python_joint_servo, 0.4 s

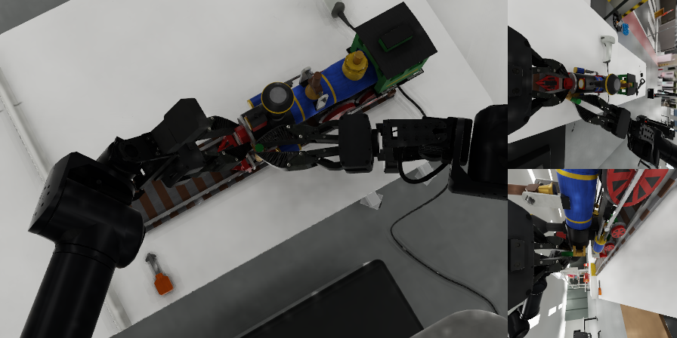R joints -39 -51 97 -76 129 43 -10, 409 -102 149, 50 83 -25, -86 52 0, 13. L joints -47 20 -69 -65 16 15 -47, 455 -76 110, -2 -71 -71, -100 1 1, 30. Camera 216 34 1101, 18 -11 -98, -52 -86 0
right.servo_j([-0.672, -0.895, 1.697, -1.322, 2.248, 0.743, -0.174])
right.gripper.move(0.013)
left.servo_j([-0.820, 0.349, -1.208, -1.139, 0.271, 0.260, -0.812])
left.gripper.move(0.030)

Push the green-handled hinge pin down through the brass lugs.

right.servo_j([-0.670, -0.890, 1.695, -1.310, 2.245, 0.748, -0.188])
right.gripper.move(0.028)
left.servo_j([-0.821, 0.349, -1.208, -1.139, 0.271, 0.259, -0.813])
left.gripper.move(0.045)
